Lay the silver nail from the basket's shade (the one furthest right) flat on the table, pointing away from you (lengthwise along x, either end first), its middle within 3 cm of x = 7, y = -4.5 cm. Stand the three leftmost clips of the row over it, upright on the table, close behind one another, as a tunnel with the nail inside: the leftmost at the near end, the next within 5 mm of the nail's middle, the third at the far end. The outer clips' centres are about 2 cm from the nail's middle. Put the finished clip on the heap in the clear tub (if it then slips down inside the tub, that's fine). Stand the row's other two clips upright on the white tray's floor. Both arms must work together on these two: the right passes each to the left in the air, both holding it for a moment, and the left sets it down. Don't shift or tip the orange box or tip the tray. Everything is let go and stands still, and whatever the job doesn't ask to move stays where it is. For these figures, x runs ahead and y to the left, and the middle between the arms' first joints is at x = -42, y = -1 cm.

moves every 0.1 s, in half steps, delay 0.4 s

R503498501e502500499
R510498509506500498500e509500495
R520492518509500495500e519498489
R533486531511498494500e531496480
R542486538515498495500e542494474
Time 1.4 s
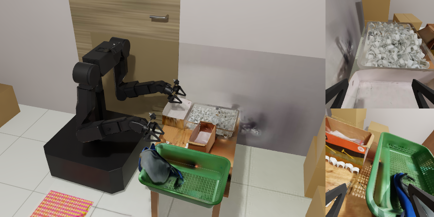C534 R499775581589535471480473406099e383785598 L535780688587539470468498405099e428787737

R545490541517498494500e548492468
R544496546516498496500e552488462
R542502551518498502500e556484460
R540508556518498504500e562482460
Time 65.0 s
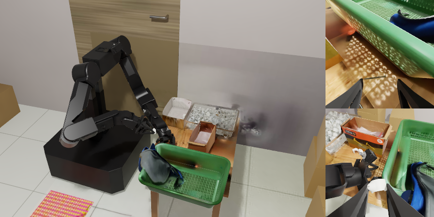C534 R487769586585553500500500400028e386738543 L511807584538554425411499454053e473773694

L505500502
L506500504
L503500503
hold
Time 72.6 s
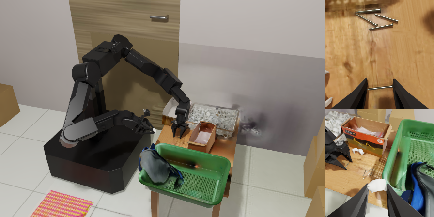C534 R487769586585553500500500400028e386738543 L521810622482590461410500543040e507740706

L493502494
L497504499
hold
hold
hold
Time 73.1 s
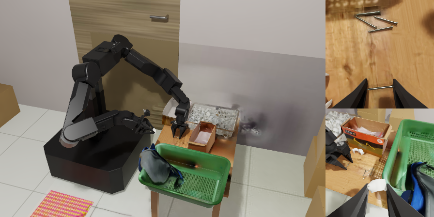C534 R487769586585553500500500400028e386738543 L521810621482590461410500543040e507740705

hold
L500500500500500500514
L500500500500500500508
hold
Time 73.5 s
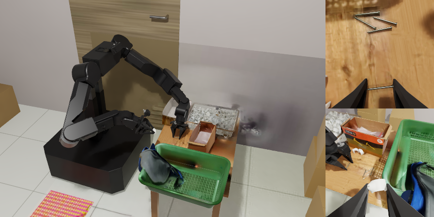C534 R487769586585553500500500400028e386738543 L521811621481590461410500543040e507740705

hold
hold
hold
hold
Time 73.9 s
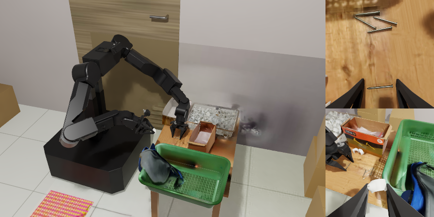C534 R487769586585553500500500400028e386738543 L521811621481590461410500543049e507740705

L500486500500500500509
L500472500500500500509
R506508511500502500500 L502444499494496500506
R510516522500506500500 L510424505492492496500
R522532547503510501500 L521434518487480494500
R530544564504514505500 L522450520483474494500
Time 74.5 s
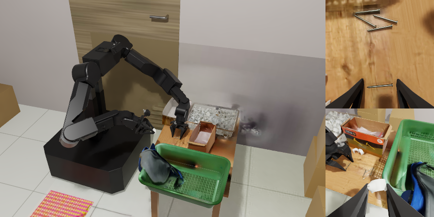C534 R487769586585553500500500400028e386738543 L520810621481591462410499543053e507740706

R525530551505508502500 L504474518487484500500
R527530545503508501500 L499482515489488500500
R528536535499516503500 L510472511489482498500
R537548567504514505500 L511468517488480496500
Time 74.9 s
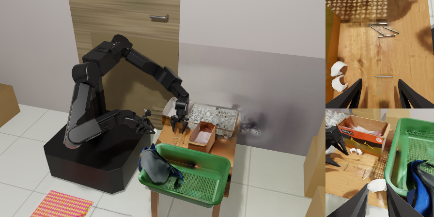C534 R489772590584553493492499400028e391745547 L523799622488589456406504533056e507740713

R523532547503508503500 L509482518493488498500
R524532538501508504500 L505482515493490498500
R528538537497516503500 L513476512490482497500
R539546567501514504500 L513474519488480496500
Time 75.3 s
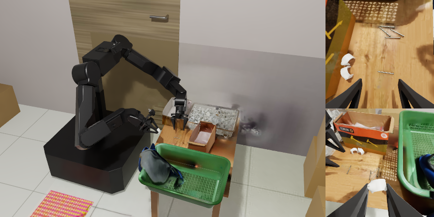C534 R494778599583554485483500402028e402757555 L525795624495585448402507520056e506744721

R527536552501508504500 L509484520492488496500
R526532535499512503500 L509482518492486496500
R530536536497518503500 L515474518490480495500
R535542562499514504500 L513474523488480496500
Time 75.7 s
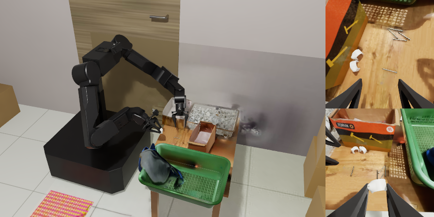C534 R498785608580556478473501404028e411765566 L527792626503582443401509507056e504746727

R535544562499512504500 L518476532488474496500e471528538
R533546550498516505500 L521472533485470495500e466532540
R524530532497510503500e510528567 L508478521489484498500
R522528524499504503500e495526555 L511478526488484496500
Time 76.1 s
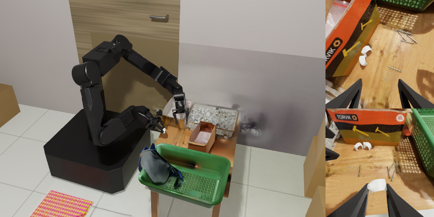C534 R502791617576558471464501407028e420772578 L530789629512579439401511494056e500750732

R513544506504512505500 L529470532485470495500
R508550505501508508500 L528476547485466495500
R507534508 L523478547483470494500
R500524500 L523478547483470494500
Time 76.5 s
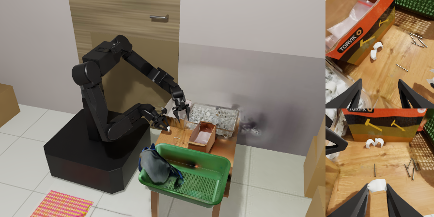C534 R509796626574557466458500409028e427776592 L533786634525573437404512476056e495755738

R496518499e482512515 L527478550485468495500
R496514506e483512517 L527480550483468495500
R493512505 L529480551483468494500
R496512506 L527486550485470495500
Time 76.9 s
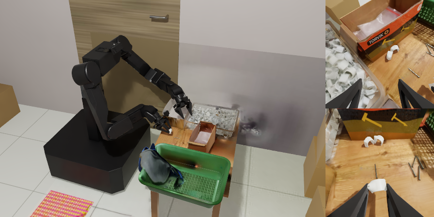C534 R511801626572558463454500411028e426778597 L540783641543565437413511452056e489759743

R495510504 L522486543488474496500
R496508506 L515486529492482496500
R497506503 L511486519492488496500
L511486517492488496500
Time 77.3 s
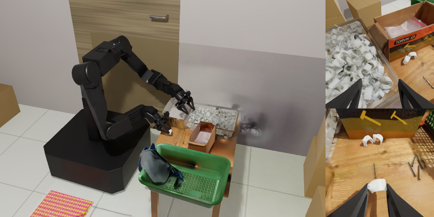C534 R511802626572559463454500411028e424780599 L546780651559556442427507432056e483764747

L510490516493488498500e482516496
L504490505493494498500e485514493
L503490503493494498500
L505490509495492498500
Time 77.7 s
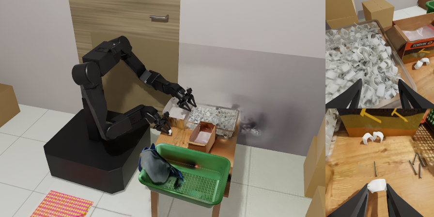C534 R511803626571560463454500411028e424780599 L550779658568552448438504422056e479766749

Re492506507 L507490512495492498500
Re492506507 L501490504496496499500
L501492504496496499500
L503488503495496498500
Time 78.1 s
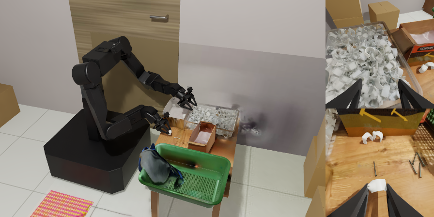C534 R511803626571560463454500411028e424780599 L551779660572550451443503418056e477768748

L500492500
L499492498
L499492496
L499492498
